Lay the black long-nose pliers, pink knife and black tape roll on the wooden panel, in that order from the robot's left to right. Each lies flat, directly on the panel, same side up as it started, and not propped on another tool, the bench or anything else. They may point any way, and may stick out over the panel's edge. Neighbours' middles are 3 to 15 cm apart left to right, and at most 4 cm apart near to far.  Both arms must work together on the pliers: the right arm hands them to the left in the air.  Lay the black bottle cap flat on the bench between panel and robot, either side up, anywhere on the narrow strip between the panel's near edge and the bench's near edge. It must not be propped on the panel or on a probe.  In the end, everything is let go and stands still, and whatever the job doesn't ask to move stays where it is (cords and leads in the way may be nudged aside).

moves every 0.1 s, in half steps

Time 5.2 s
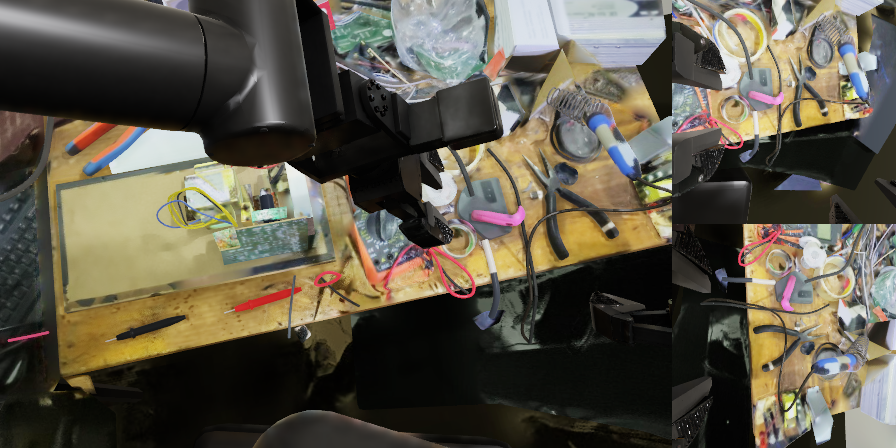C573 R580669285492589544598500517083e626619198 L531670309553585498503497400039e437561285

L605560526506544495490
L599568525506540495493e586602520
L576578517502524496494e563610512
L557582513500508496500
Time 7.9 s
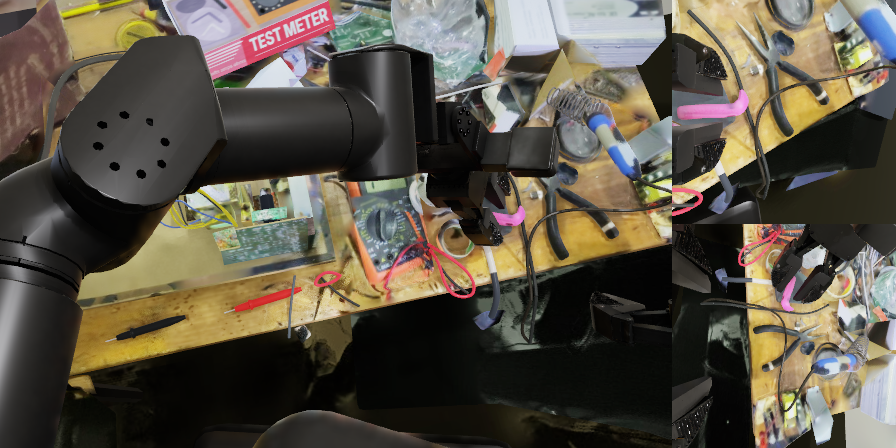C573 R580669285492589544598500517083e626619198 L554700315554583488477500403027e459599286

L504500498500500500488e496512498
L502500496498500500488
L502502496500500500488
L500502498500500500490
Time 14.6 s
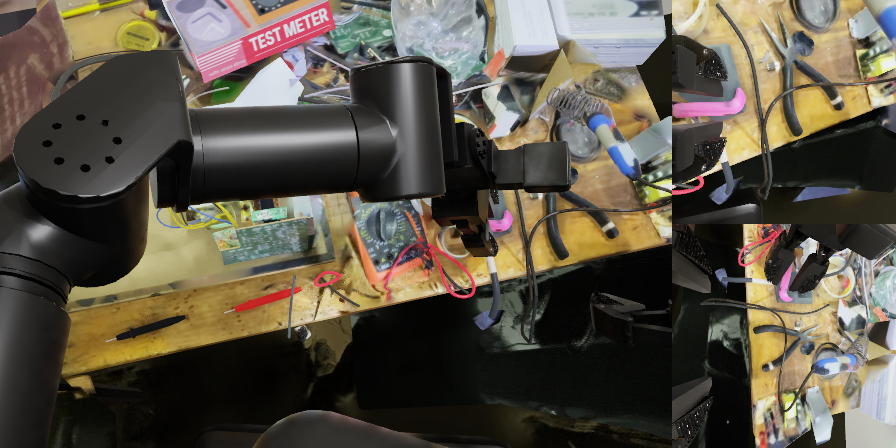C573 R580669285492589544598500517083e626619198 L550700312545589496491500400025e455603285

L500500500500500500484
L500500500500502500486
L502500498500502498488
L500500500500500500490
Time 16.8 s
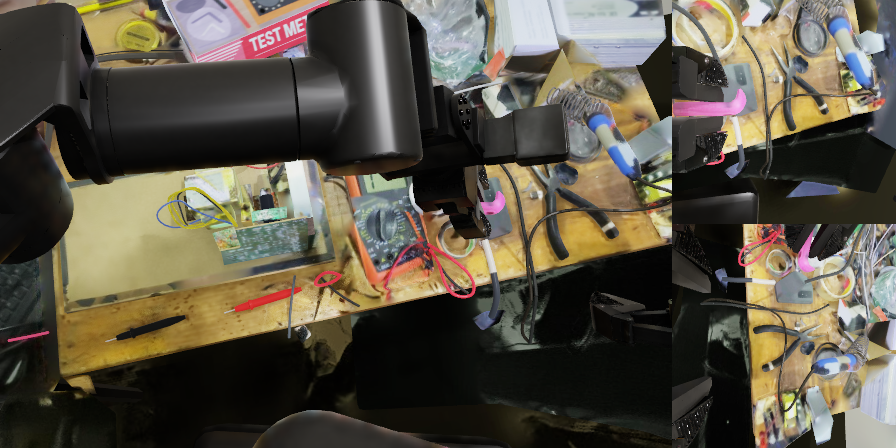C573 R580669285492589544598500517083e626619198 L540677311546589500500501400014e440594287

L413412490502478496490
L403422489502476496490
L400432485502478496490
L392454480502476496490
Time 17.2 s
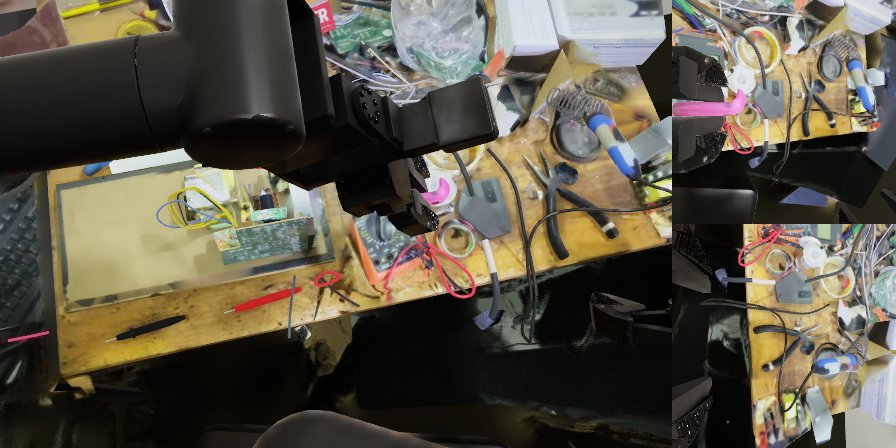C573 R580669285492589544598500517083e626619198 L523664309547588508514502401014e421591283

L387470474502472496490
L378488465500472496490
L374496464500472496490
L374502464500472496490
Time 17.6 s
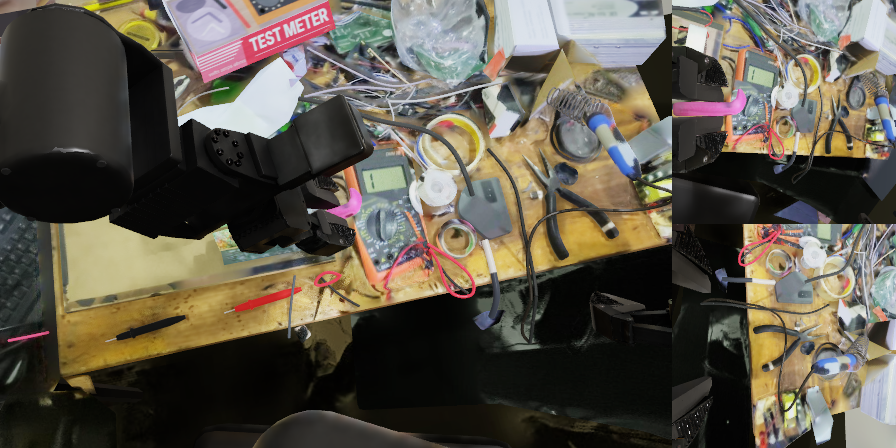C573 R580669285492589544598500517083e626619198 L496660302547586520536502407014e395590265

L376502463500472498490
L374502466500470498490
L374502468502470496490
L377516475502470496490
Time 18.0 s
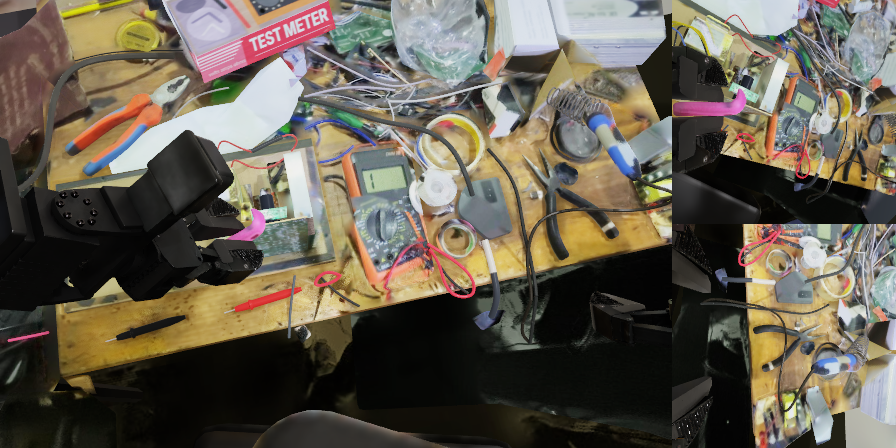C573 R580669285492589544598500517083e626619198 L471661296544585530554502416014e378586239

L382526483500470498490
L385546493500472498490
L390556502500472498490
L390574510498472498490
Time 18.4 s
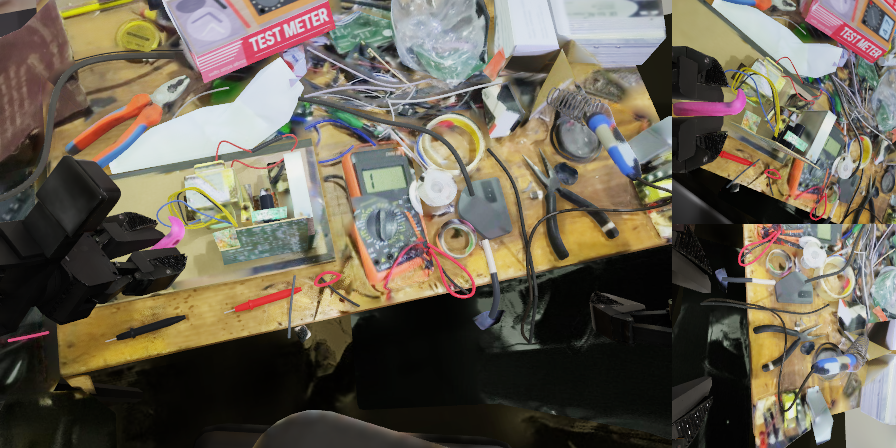C573 R580669285492589544598500517083e626619198 L448669297539583539570501428014e373581218

L395580520498472496490
L422594521498476498490
L450604523498482498490
L492600519498494498490
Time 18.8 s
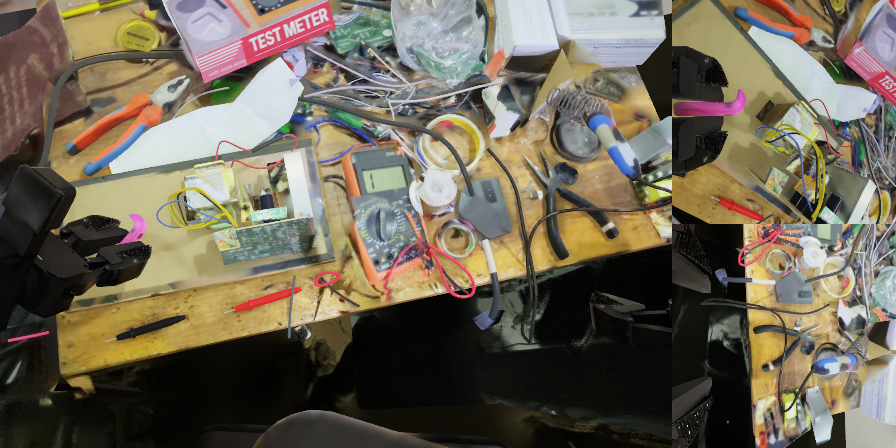C573 R580669285492589544598500517083e626619198 L435684302535582545579500439014e373583217

L510590519
L519564514
L511544509
L504526504
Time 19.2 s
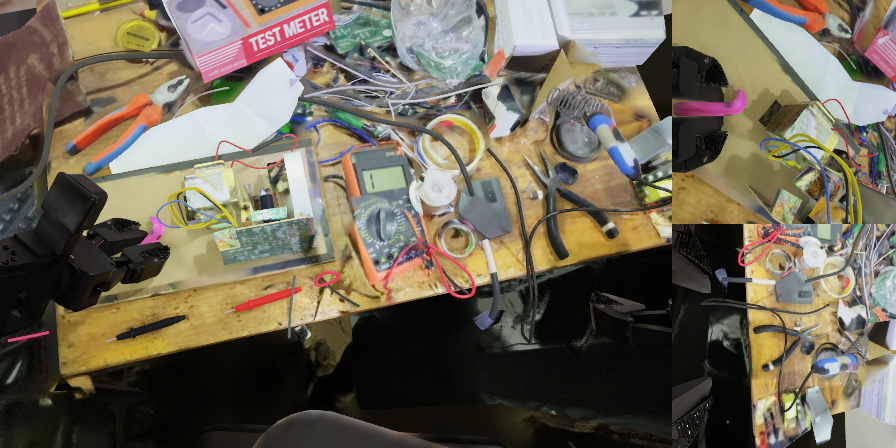C573 R580669285492589544598500517083e626619198 L437698306534583544579500439014e375589226

L504518502
L502510502500498500514
L500504500500498500513
L500502498498500500511
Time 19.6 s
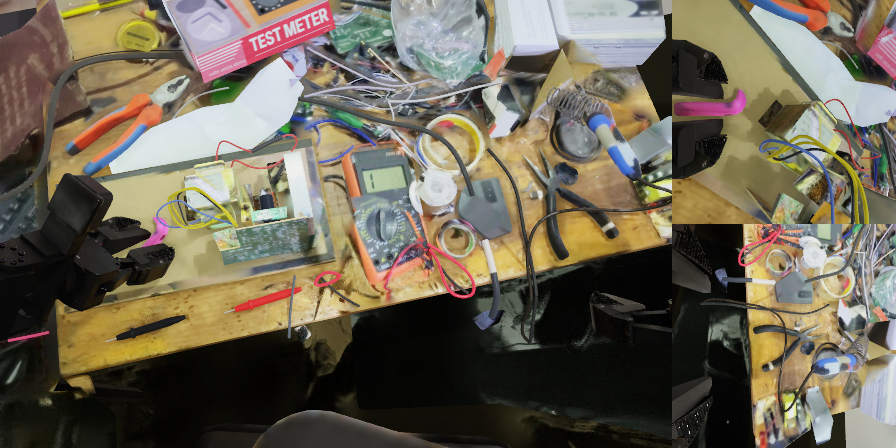C573 R580669285492589544598500517083e626619198 L437699306534583545580500439022e375590228

L500502498498500500505
hold
hold
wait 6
L498490496
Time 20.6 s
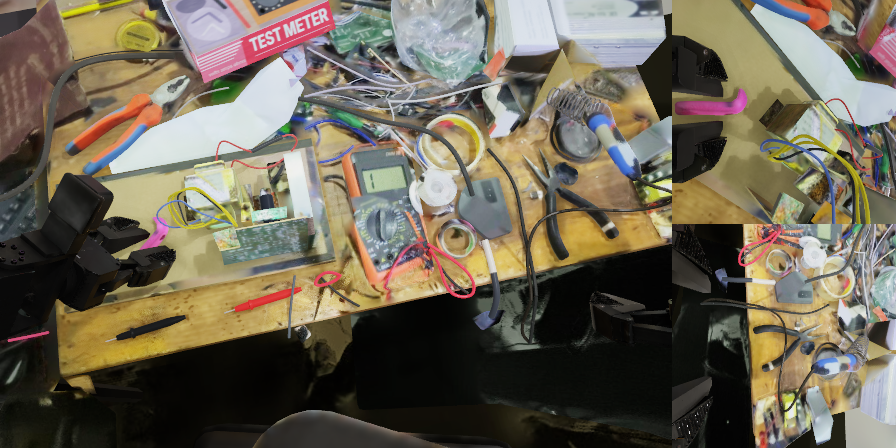C573 R580669285492589544598500517083e626619198 L437700306534583544580500439026e375590227

L493478493
L486446483
L482420480
L496404476502502500500
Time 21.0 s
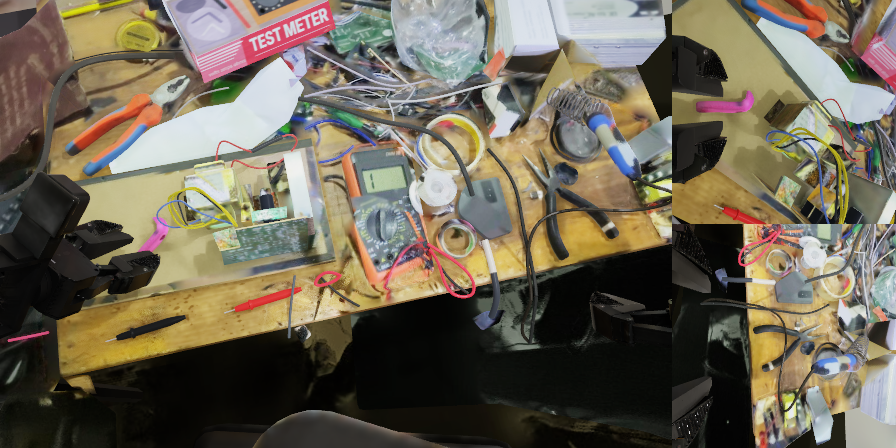C573 R580669285492589544598500517083e626619198 L435689301534584543579499439026e374585220

L513398473500502502500
L554404471498504504500
L582410476498506504500
L604420478496510502500
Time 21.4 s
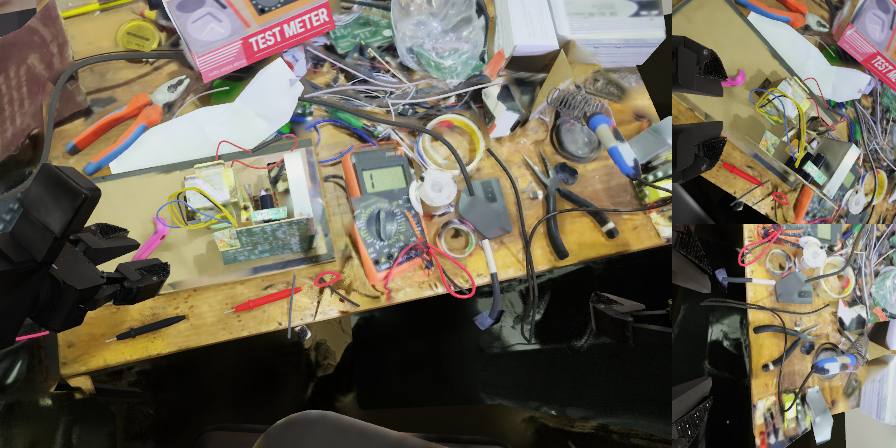C573 R580669285492589544598500517083e626619198 L446672295532586539578500438026e374582219

L605428482498508504500
L612442492498508504500
L614454497496510504500
L619470509494510503500
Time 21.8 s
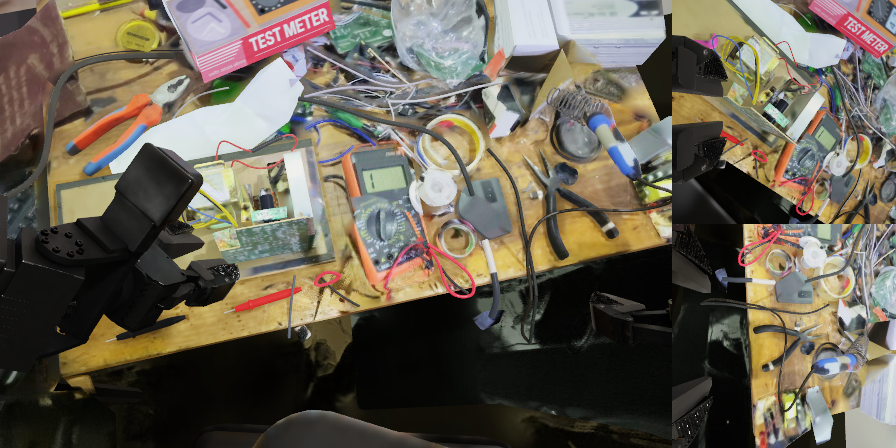C573 R580669285492589544598500517083e626619198 L467662293530589535575501434026e379586239

L624482516494508503500
L626492520494508505500
L626498520494508505500e599500631
L625500522494506505496e607488614
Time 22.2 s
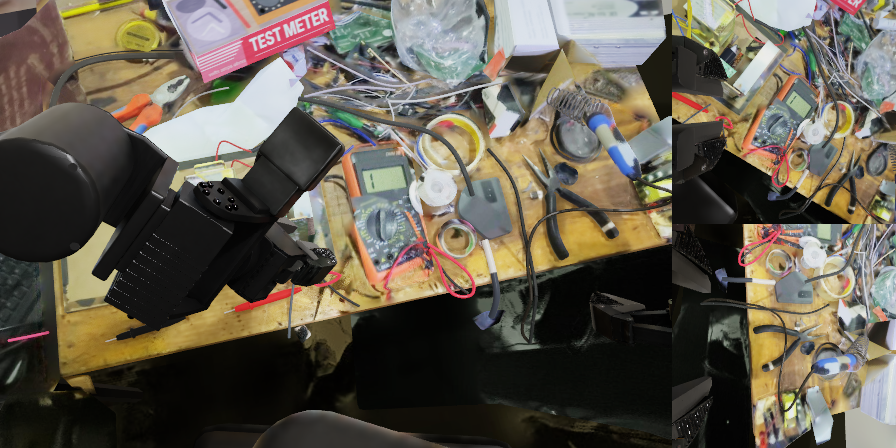C573 R580669285492589544598500517083e626619198 L492660297528591530572500431026e396590266

L621502525495506507500
L618514519494506505500
L614526515494506505500
L607546508494506505500
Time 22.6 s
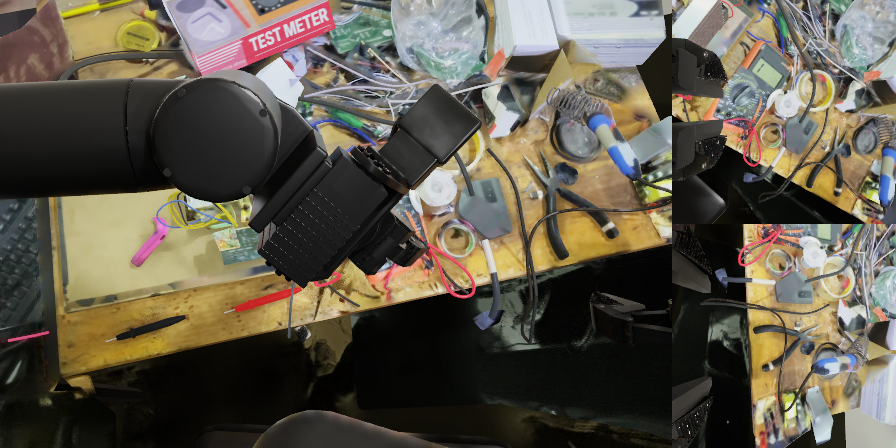C573 R580669285492589544598500517083e626619198 L516664301526593526569501428023e420591282

L603560502494506505500
L596576497494504505500e611520526
L594584497494504505500e612522516
L568586500496504504500
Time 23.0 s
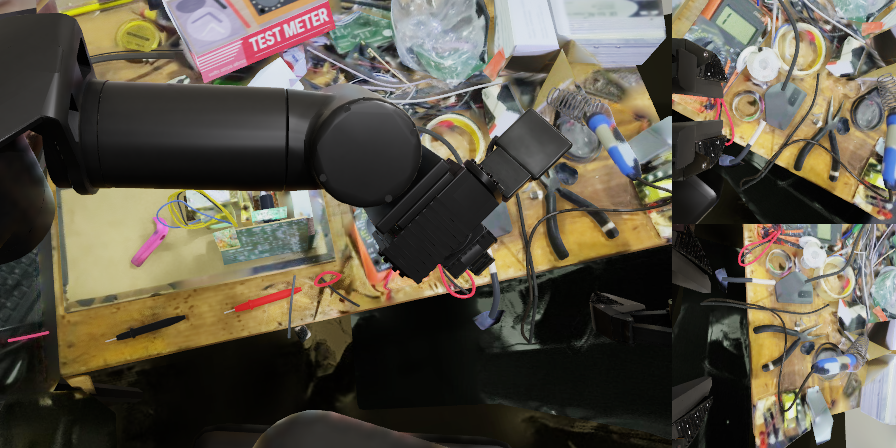C573 R580669285492589544598500517083e626619198 L535678301524595521567500425023e441595287

L548584499
L526564498
L516542495
L506518499
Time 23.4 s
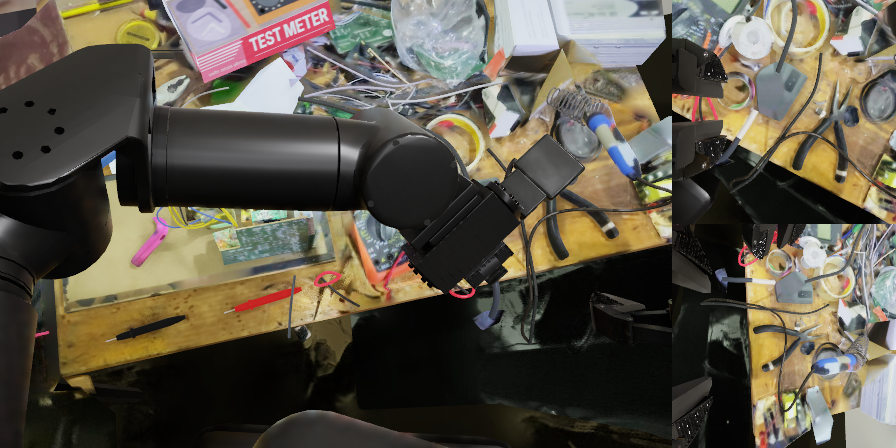C573 R580669285492589544598500517083e626619198 L540689301524595521566500425023e449600286

L502506502
hold
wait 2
L504510504
L509520509
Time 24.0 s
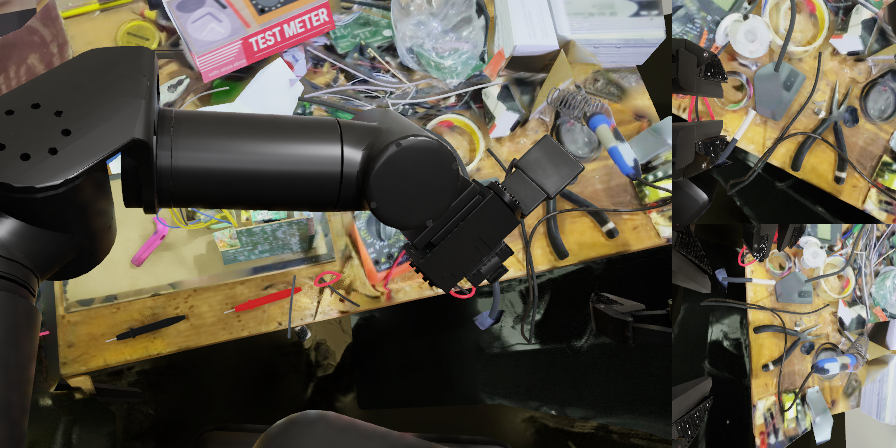C573 R580669285492589544598500517083e626619198 L541691302524595521566500425023e450601286

L511538513
L513550515
L507548509
L502538502
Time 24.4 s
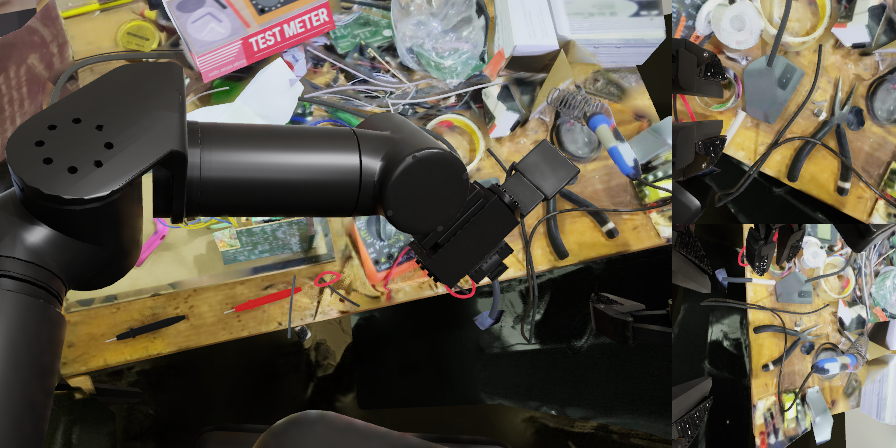C573 R580669285492589544598500517083e626619198 L543699304524595521566500425023e454604285

L500524500e503526490
L500516498e501524492
L502508498500498500494
L500502500500498500494
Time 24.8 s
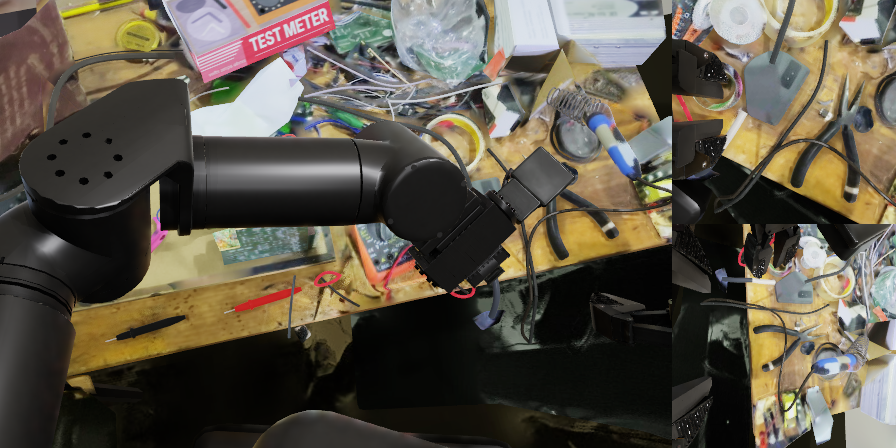C573 R580669285492589544598500517083e626619198 L543702304523595521566500425022e454608284

L500500502500500500488
L502498502500500500490
L502498500500500500491
L500498500500500500493
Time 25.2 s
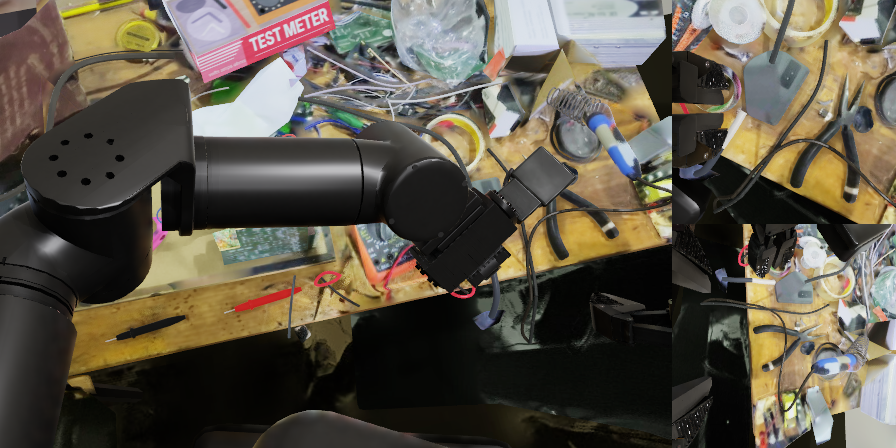C573 R580669285492589544598500517083e626619198 L543702304523595521567500425008e455608284

L500498500500500500495
L500500500500500500495
L500500500500500500495
L500498500500500500495
L500484500500500500504
L500472500
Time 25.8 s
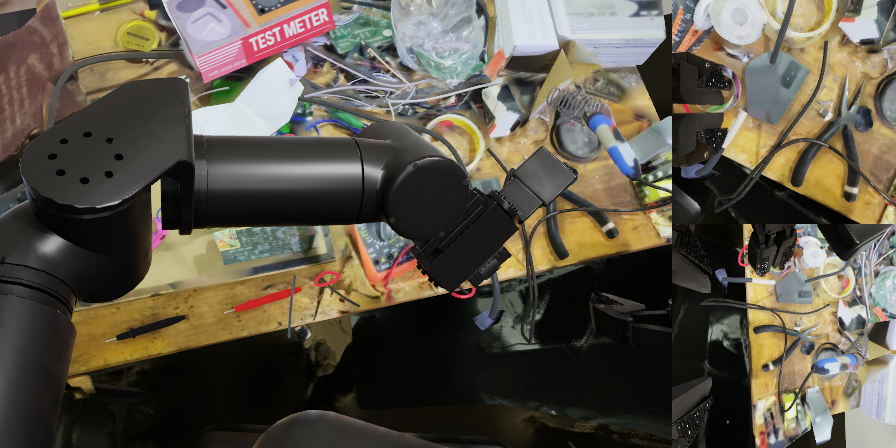C573 R580669285492589544598500517083e626619198 L543701304523595521566500425007e454607284

L502442502
L500422502
L502430504
L500450504
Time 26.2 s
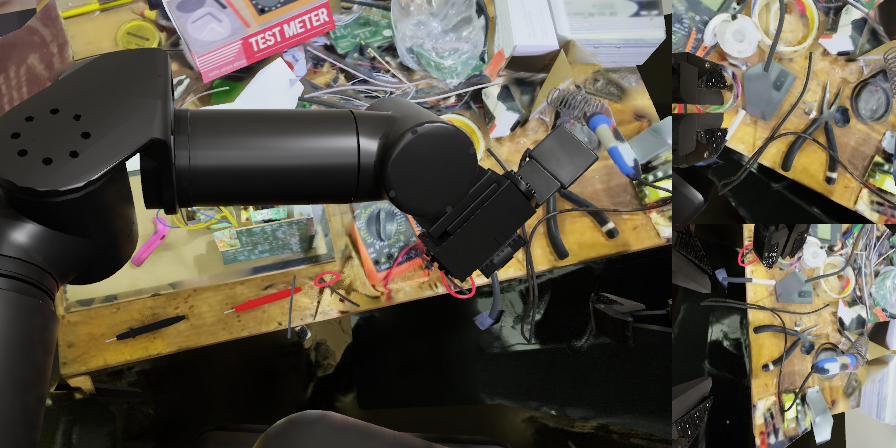C573 R580669285492589544598500517083e626619198 L544689304523595521567500425008e453602286

L498478502
L500490502
hold
Le496508498
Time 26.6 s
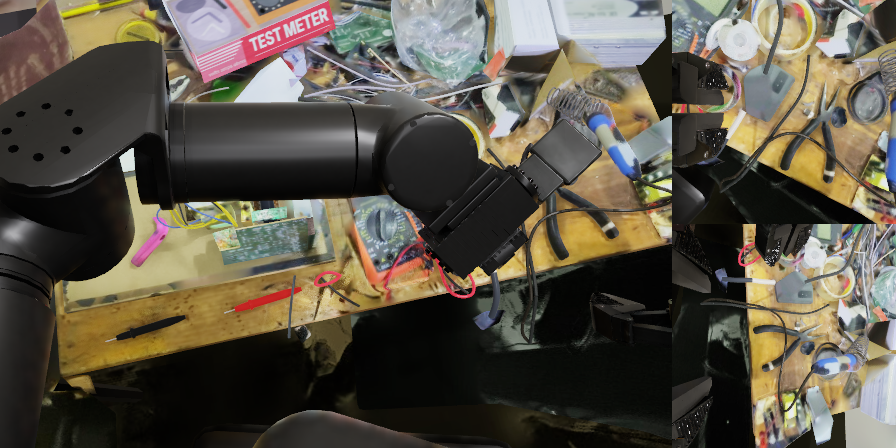C573 R580669285492589544598500517083e626619198 L543687304523595521566500425008e452601286

L490490499
L482482498
L462458498500504498500
L447438497500506498500
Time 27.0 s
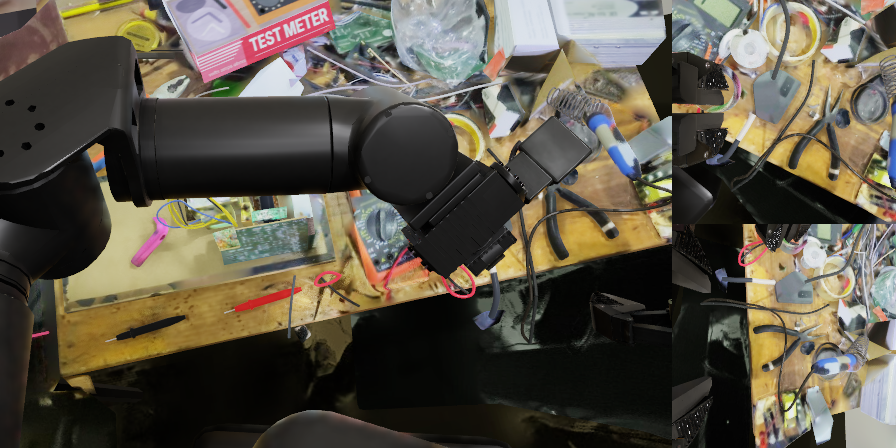C573 R580669285492589544598500517083e626619198 L538681303524595520565500424008e446599286

Re510482497 L428422501502506500500
Re512480497 L417414496500506500500
L409420494500508498500e405440491
L403430495502508498500e402442483
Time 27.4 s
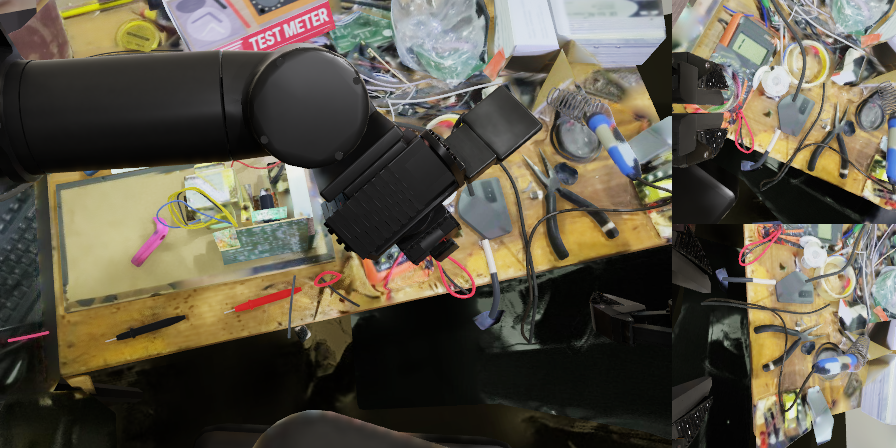C573 R580669285492589544598500517083e627616197 L524668302525595518561499421008e431591286

R499508506504500500500 L393452490502506500500
R495516513 L388468482502506500500
R486530519506500503488e485522493 L384482479500508500500
R487538527510500503488 L382490479502508500500
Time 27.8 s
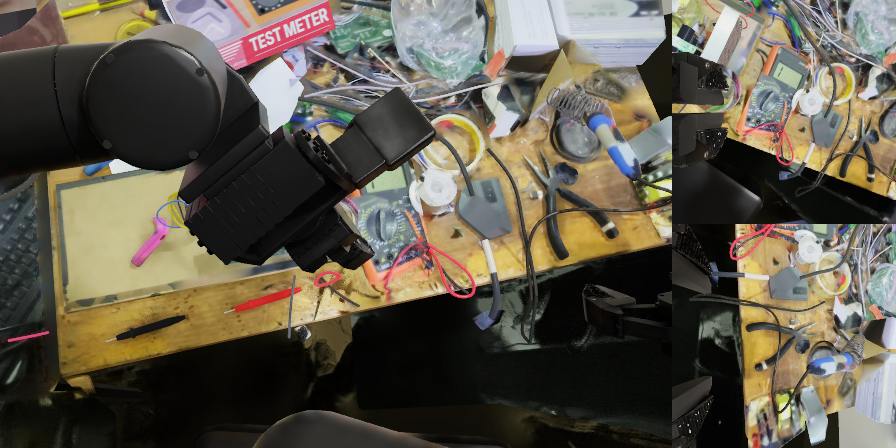C573 R580673289493587548599499517079e625620196 L498661297526595517556499417008e408585276

R484542524510500503481 L378496479502506500500
R480542522508500503485 L377500477500506500500e404486415
R480540526509500505483e481522490 L377500477500506500500e411484406
R482540526511498505488e485514487 L376498480502506502500
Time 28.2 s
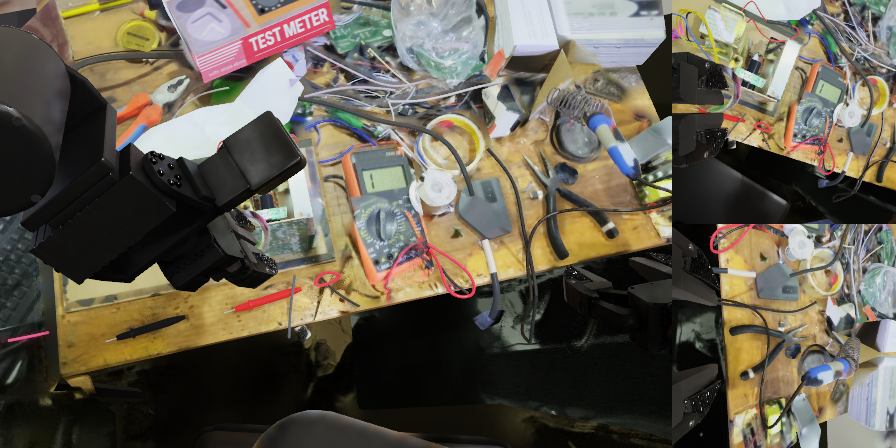C573 R578681295491583555599499517059e619627194 L474661292527595515552499414008e389583259

R486544523508498503484 L384514487502506502500
R480546520506500503488 L393532494502506500500
R482546524508500503483 L410564500502506500500
R480544524511500505488 L422586507
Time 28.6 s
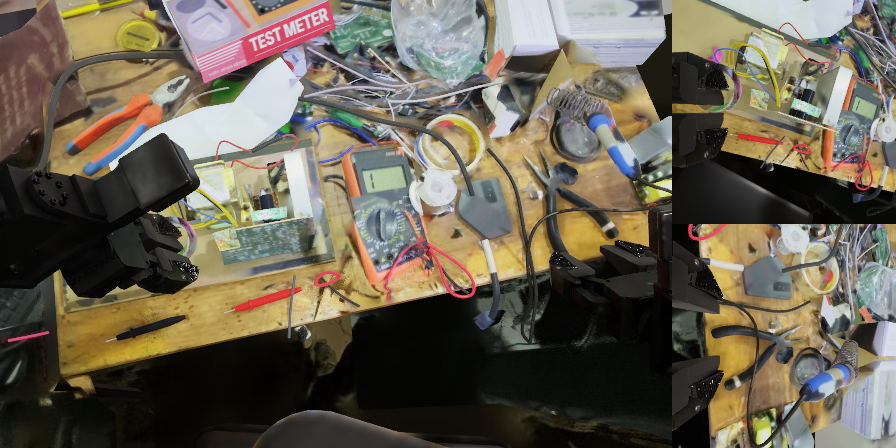C573 R575690301490578561598499517043e617630192 L454669293528595516547501412008e379585242

R485538515506500503488 L457604508498504502500
R487532507502500502492 L483612512
R493516507502500502495 L507602509
R494506503 L513592505
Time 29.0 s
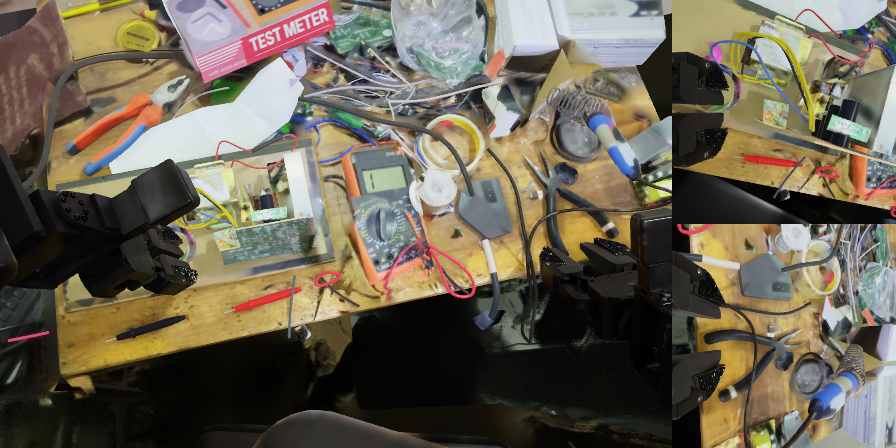C573 R574695303489577563598500517034e615631192 L450687296528595515546501411008e379590242

L510566501
L504546498
L500526498e503500508
L500516498e503496506
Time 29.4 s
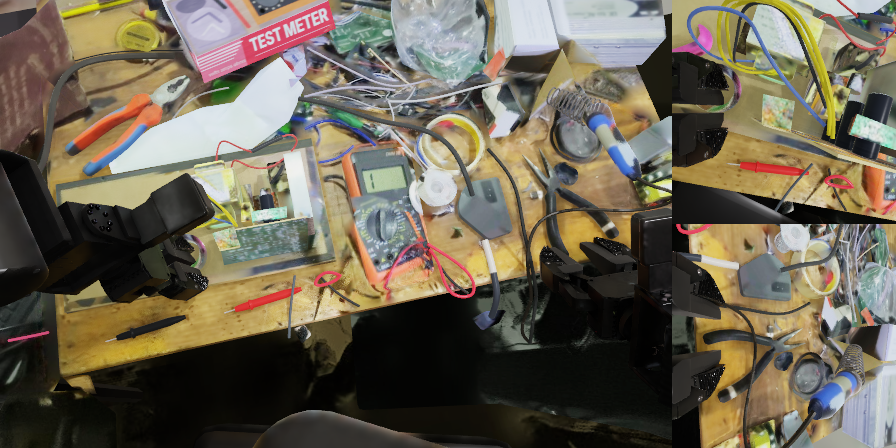C573 R573695303489576564598500517033e615631191 L452698296527595514546500411008e382593245

L498506500500500500514
L500502502500500500511
L500500502500500500509
hold
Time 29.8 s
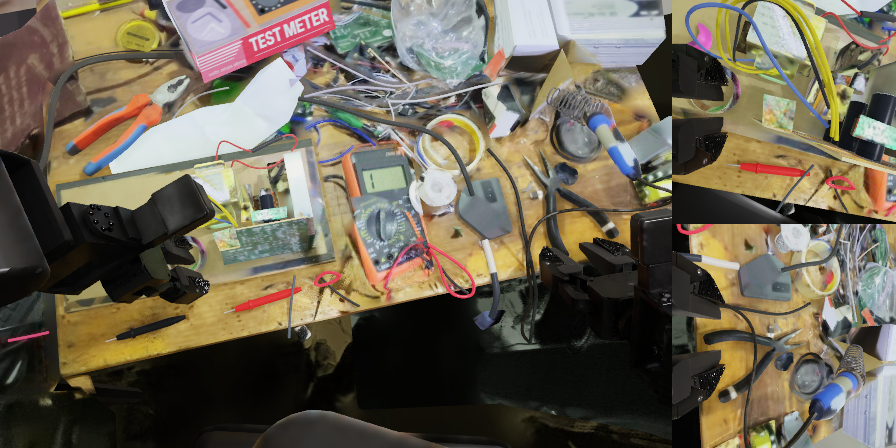C573 R573695303489576564598500517033e615631191 L452699297527595514546500411017e382593246

hold
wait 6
R499506506 L500488500
R499514512 L500474500
R496522524500498500500 L495440492
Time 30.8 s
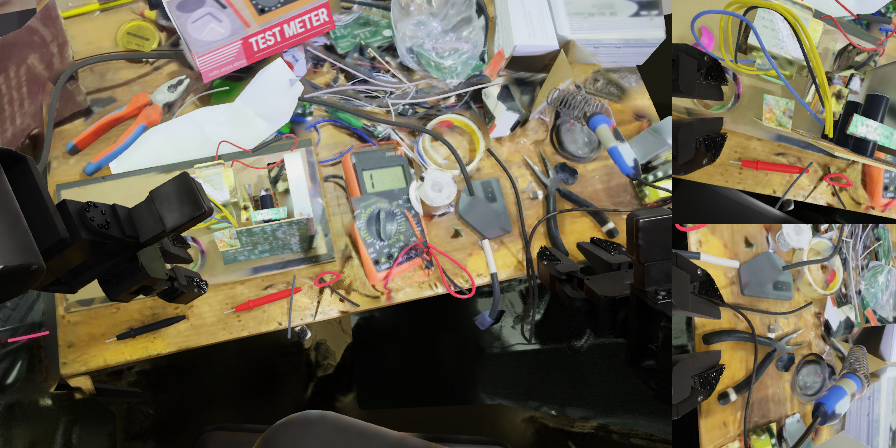C573 R573696303489577563598500517033e615631192 L451697296527595514546500411018e382592246

R497528530 L489414489
R496526526 L485404489
R496520520 L485404489
R495512515 L489428491
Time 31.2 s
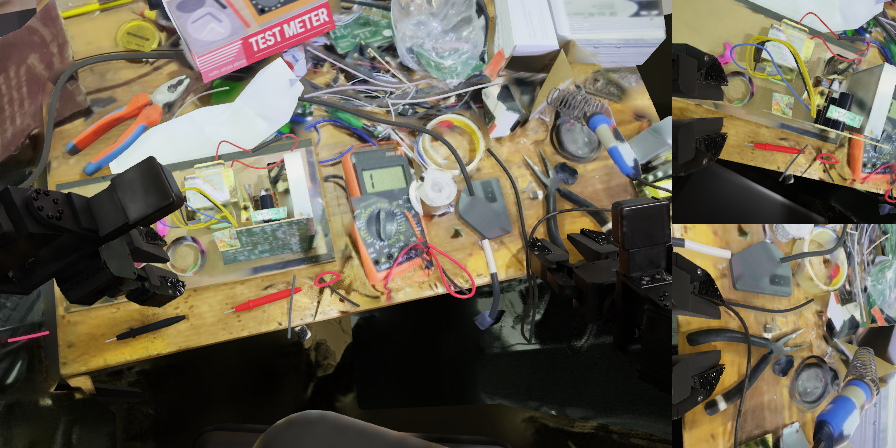C573 R573702308488577563598500518033e614634196 L449680292527595513546499411018e378586239

R497506512 L494452499
R499502508500500500467 L498478498
R500500504500500500467 L500492500
R500498502500500500476
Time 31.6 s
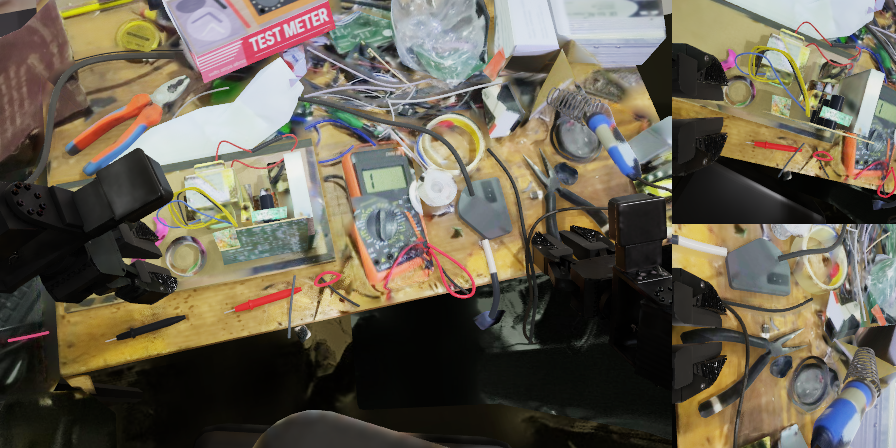C573 R572703309488577563598500518016e613635198 L448674292527595514546500411018e377584236

R500498502500500500485
R500498502500500500485
R500498502500500500485
R501494490
R504490476496500498490
R506488459492500497490
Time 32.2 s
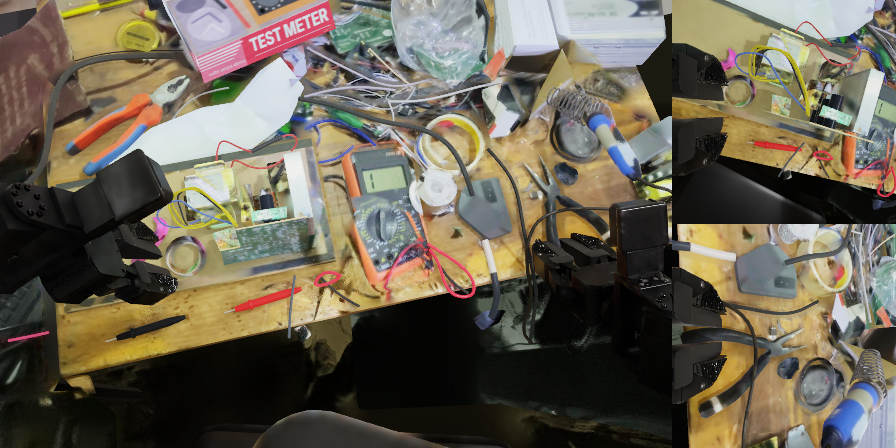C573 R572702305488579561598501518016e614634196 L448674292527595514546500411018e377584236

R510482453492500497490
R515482444494500499490
R518484440496500498490
R524486433496500498490
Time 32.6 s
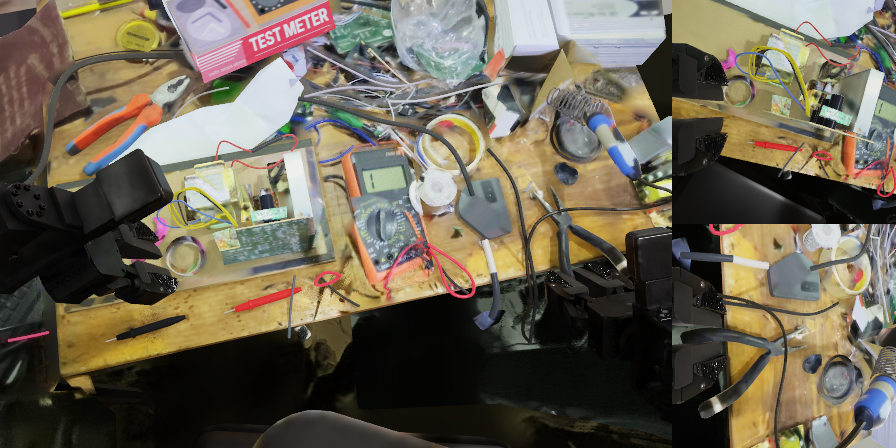C573 R575700294489582557598501518016e616628188 L448674292527595514546500411018e377584236

R524486429
R525484429498500498490
R524482429496498496490e498454434
R516454458502492498490e503452449
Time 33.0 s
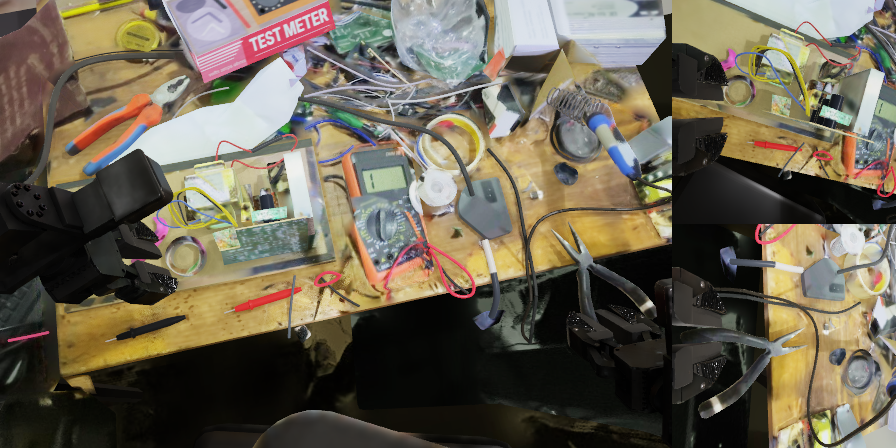C573 R579696280489583555598501519016e618619176 L448674292527595514546500411018e377584236

R506426483508486501490
R504430502510488501490
R504452502508492499490
R502476502504496500490
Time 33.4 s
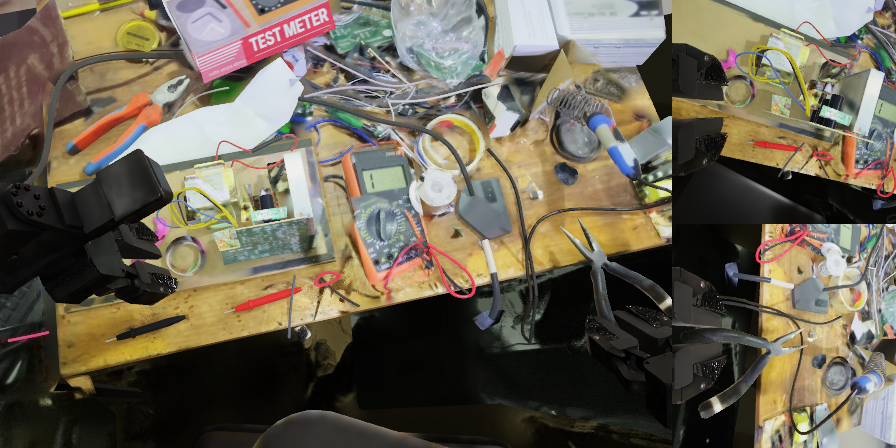C573 R580686279484580558597500526016e619612171 L448674292527595514546500411018e377584236

R502490502
hold
hold
R498496502
R498496502
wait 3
R492488503500494500490 L502486498500504498500
R484480501500488500490 L504472498500506498500
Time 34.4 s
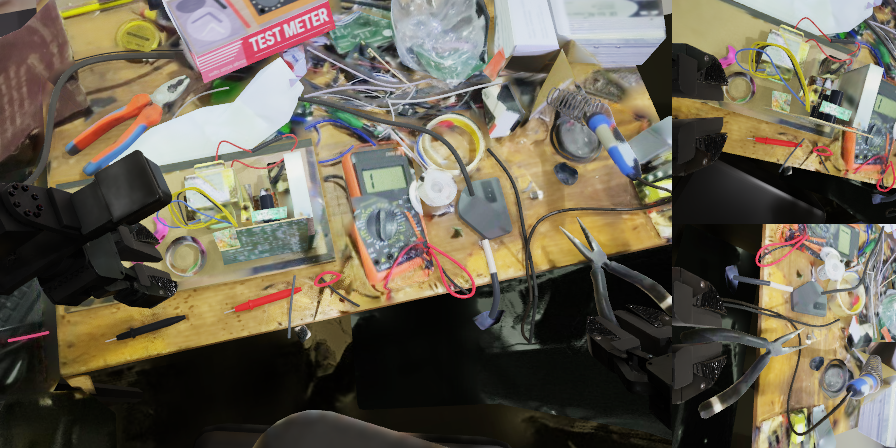C573 R579684279482580557596501529016e620610172 L448672291528595513545499411018e377584236

R466454505502476500490 L512440499504514498505
R450434503502466502490 L522416494504522496505
R433428514504456502490 L555422511506526495508
R424434521506452499490 L585440524506528495506
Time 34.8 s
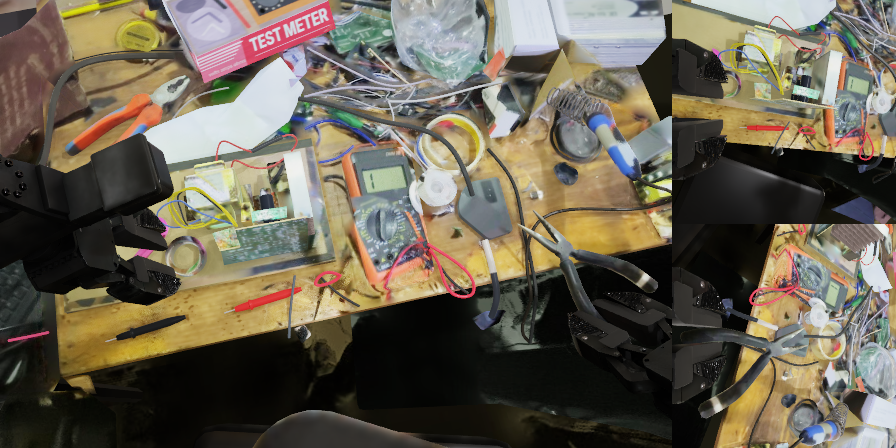C573 R569674279469580552587502549016e626606178 L453660290532594510534499406023e377581237

R411450536506450499490 L615458525501532494508
R402466545504450500490 L622470533501532494506
R400480552502450502490 L628478534501532494509
R405486553502452500490 L628482536503532494506e580478603
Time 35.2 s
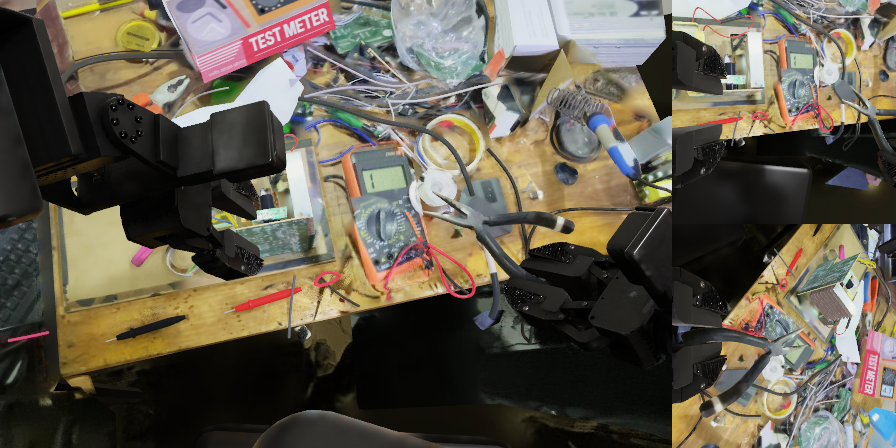C573 R545664288449577538561501579016e636586214 L480653296538592502509498400032e390579261

R420494546502456498490 L626490540503532494509e587478594
R420498544502458498490e433382665 L621500543502530496506
R441500530500472500490 L610508540502526498508
R464498519500484500490 L600508537502526498505
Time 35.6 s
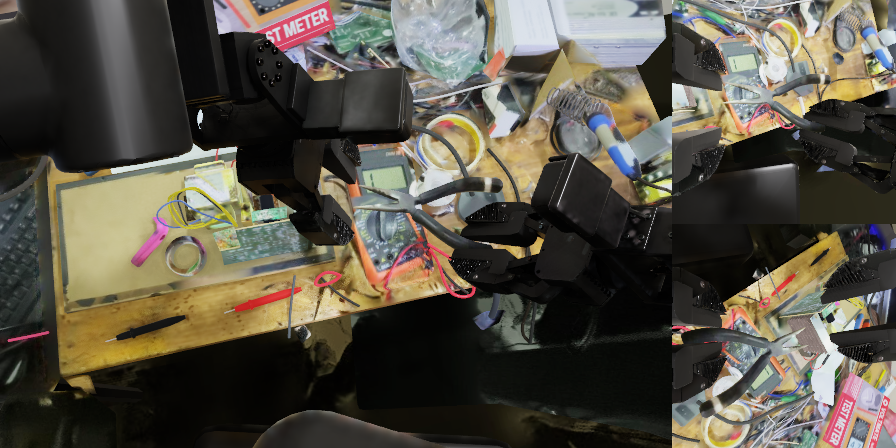C573 R532663295441577525540500592016e627563242 L504652304541591495488500401040e407577276

R485500509500492500490 L569508526500518498500
R494500505 L542508518500510498500
R502502502 L517506508
L506504501
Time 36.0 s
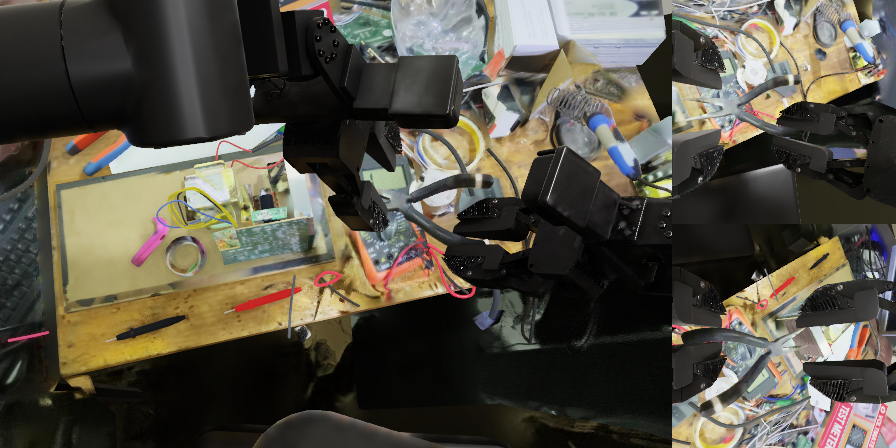C573 R530663296441577524538500593016e626562245 L512653307542590492481500402042e414577281

hold
hold
L504510502
L506520501
L508534501
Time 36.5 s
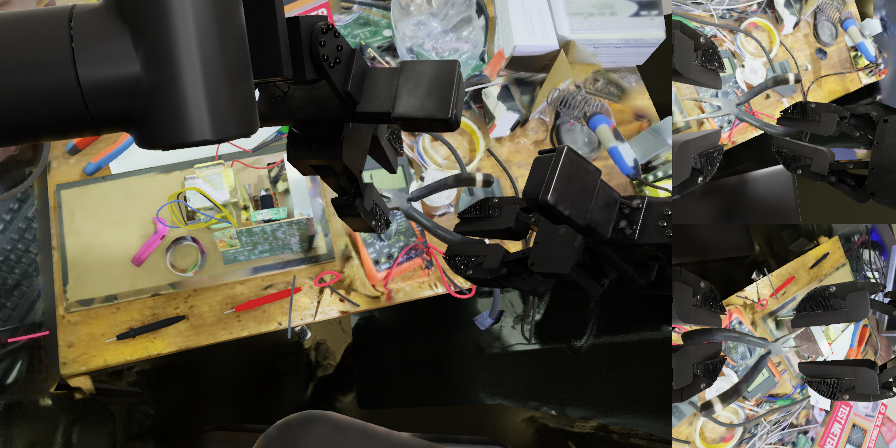C573 R530663296441577524538500593016e626562245 L513656308542590492481500402042e415578281

L510542501500502500500
L510542499
L510540499
L508528499
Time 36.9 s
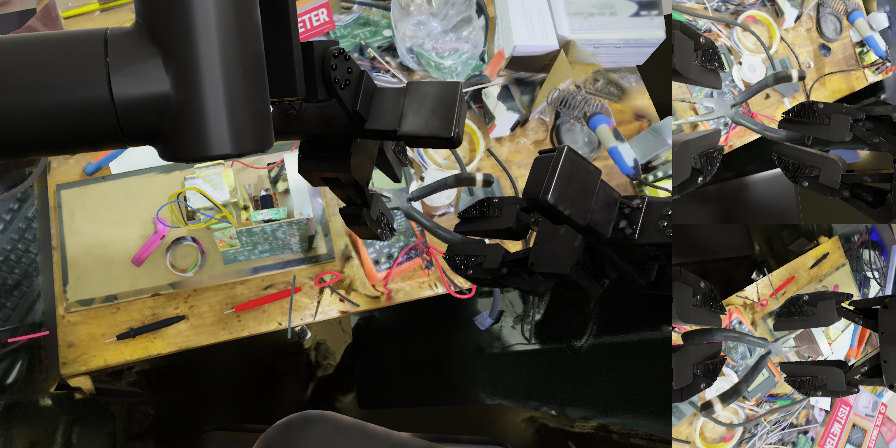C573 R530663296441577524538500593016e626562245 L514663307542590492480500402042e417582282

L506518497
L504508500500502500460
L502504500500502500460
L500502502500500500467
